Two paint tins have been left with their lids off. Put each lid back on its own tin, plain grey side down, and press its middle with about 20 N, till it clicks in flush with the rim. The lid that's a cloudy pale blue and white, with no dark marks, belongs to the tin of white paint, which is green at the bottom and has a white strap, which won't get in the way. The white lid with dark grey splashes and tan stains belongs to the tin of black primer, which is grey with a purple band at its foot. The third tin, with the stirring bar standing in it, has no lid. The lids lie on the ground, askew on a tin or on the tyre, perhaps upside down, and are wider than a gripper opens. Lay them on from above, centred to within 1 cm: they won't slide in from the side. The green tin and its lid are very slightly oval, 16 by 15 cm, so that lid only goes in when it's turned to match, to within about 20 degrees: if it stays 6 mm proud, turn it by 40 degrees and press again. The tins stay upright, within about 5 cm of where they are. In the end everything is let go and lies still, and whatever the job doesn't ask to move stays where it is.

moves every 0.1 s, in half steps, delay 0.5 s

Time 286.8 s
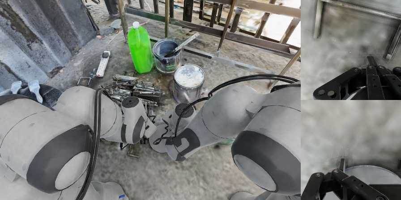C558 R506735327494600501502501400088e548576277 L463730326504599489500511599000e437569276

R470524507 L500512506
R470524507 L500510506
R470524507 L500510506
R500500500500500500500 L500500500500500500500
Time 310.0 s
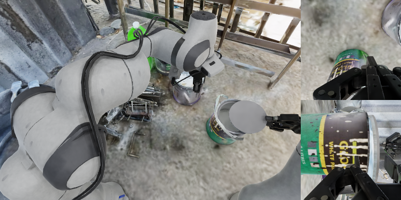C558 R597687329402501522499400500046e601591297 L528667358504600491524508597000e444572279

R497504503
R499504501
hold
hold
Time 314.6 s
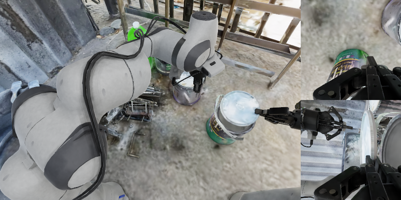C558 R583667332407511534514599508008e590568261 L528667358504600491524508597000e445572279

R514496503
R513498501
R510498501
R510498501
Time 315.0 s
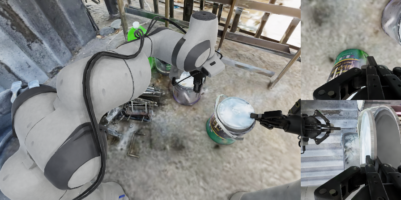C558 R582677332407512534511599495008e590571271 L528667358504600491524508597000e445572279

R511498500
R511498500
R511498500
R511498500
R511498500
R510502501
R506504500
R503506500
hold
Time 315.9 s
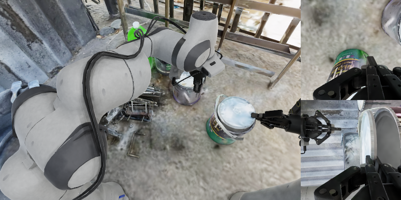C558 R582677332407512534511599495008e590571272 L528667358504600491524508597000e445572279

hold
hold
hold
hold
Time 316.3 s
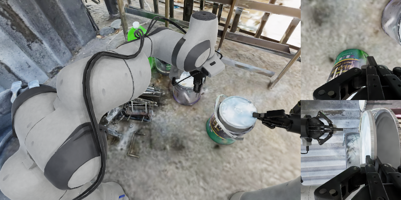C558 R584676332406510533509599495008e591572274 L528667358504600491524508597000e445572279

hold
hold
hold
R497504497
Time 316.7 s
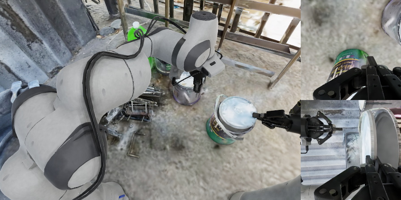C558 R584677332406510533509599495008e591573275 L528667358504600491524508597000e445572279

R497510494500504500493
R496510493
R494514492
R493516490
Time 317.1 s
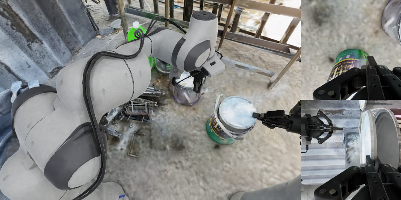C558 R584677332406510533509600496008e591573275 L528667358504600491524508597000e445572279

R491514492
R493516493
R493518496
R493514496
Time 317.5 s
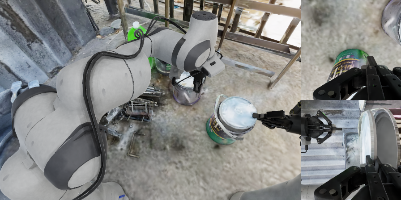C558 R584677332406510534509600497008e591573276 L528667358504600491524508597000e445572279

R493516496
R496518496
R496514496
R496510496
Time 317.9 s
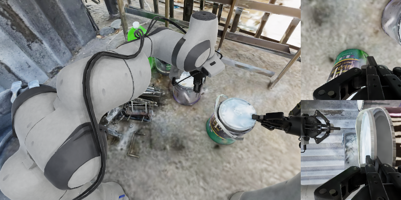C558 R584679331406510534509600497008e591574277 L528667358504600491524508597000e445572279

R497504497
R497504497
R497504497
R497504497
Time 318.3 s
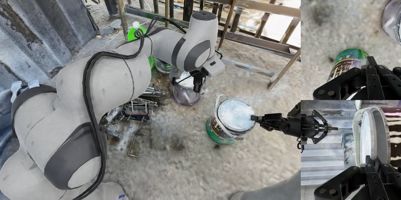C558 R583682331407510534509600497008e591575279 L528667358504600491524508597000e445572279

R497504497
R497504497
R497504497
R497504497
R497504497
R497504497
R497504497
R497500497499502499514
R497494497499502499510
R497490497499502499509 L506500497
R497496497 L511500494
R511494491 L537504483
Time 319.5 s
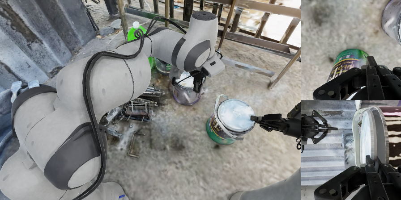C558 R583682331407509535509600497008e592575280 L528667358504600491524508597000e445572279

R525492488 L558506473
R542490483 L590512460
R558490476 L614518450
R569486473 L628528447504500501500
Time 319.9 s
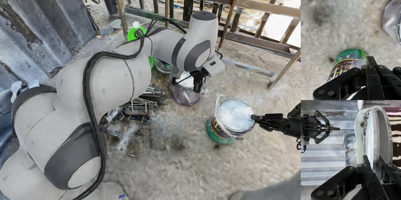C558 R583681331407508535508600498017e592575279 L528667358504600491524508597000e445572279

R573482471 L633538448507500504500
R572476473 L630546451510500507500
R568474474497494500500 L627552457514500508500
R566472475497494500500 L620556464514500508500
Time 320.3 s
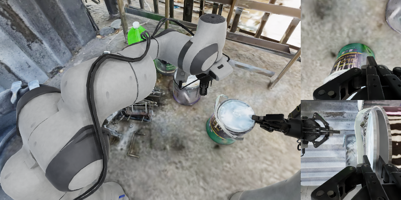C558 R584680330407508536508600498017e592575279 L536667353505599491524508597000e447573279

R566470475497492500500 L613558468514500508500
R563468475496492501500 L578558487511500508500
R562468474496494501500 L547560504509502506500
R548474480496494501500 L523550517507502504500
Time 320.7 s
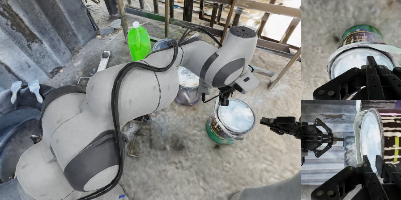C558 R593679327408510538509600497017e595575277 L554671342504600493523506597000e455577281

R535478484496494501500 L509538523506500503500
R523482489496494501500 L503528520
R514486491496494501500 L502524518
R513486493496494501500 L500520517506502503500
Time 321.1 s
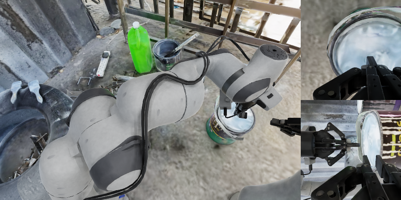C558 R601676324408510538510600498017e597576278 L569679335501600497523503597000e465583282

R511486491496494501500 L500520517506502503500
R513486493496494501500 L500518517506502503500
R513486493496494501500 L500520517506502503500
R513486493496494501500 L499520516506502503500
